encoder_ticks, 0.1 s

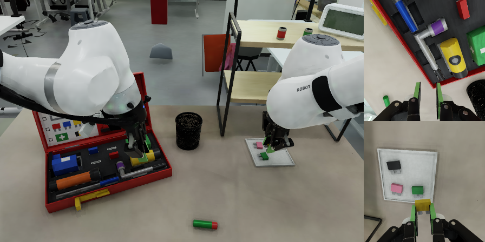R joints -8 -11 29 -147 6 146 97, 453 -257 73, 14 0 -99, -97 -18 -13, 25. L joints -22 -10 -13 -141 -16 140 -107, 392 99 104, 3 -21 -98, 100 -7 5, 24. Camera -83 26 582, 79 -4 -61, -2 -100 3
1952,1923,2373,380,2121,3709,3151,25,1794,1936,1898,441,1869,3640,831,24

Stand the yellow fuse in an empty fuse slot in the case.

1993,1884,2371,346,2156,3745,3063,0,1769,1922,1928,433,1790,3646,997,24
